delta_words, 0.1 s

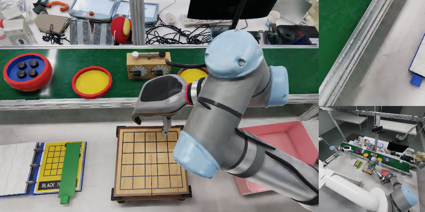R 4 579 285, -14 91 -38, -86 9 51, 75, tips -31 85 208, -29 174 208, -24 122 123, -45 121 109, -64 116 91. L -511 495 330, 47 88 -11, 72 -31 62, 42, tips 40 102 198, 35 158 200, 26 121 120, 47 120 105, 66 113 87. Camera 623, 4 85 53, 100 -5 0

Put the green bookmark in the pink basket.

R left 58 down 32 near 37 tipnear 2 ccw 7 tipleft 1 close 7t500502500i499498500m500500500 L right 12 up 36 away 13 tipnear 1 ccw 9 tipleft 5 open 9t500501500i500500500r500500500l500500500
